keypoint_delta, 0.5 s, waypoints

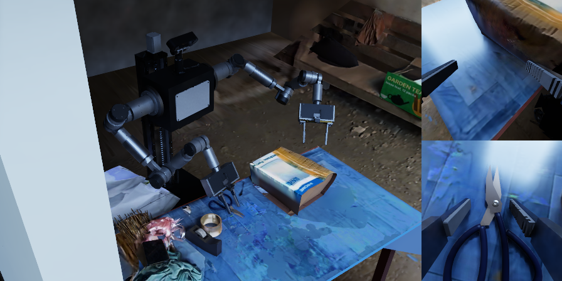R 94 1249 1330, 40 83 -38, -68 0 -73, 51. L 480 1127 1641, -10 69 -72, -99 0 14, 92. Base. Camera 1264, 0 56 83, 100 0 0

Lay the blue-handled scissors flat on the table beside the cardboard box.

R501499500463502463533502537 L500500500495500500504500499
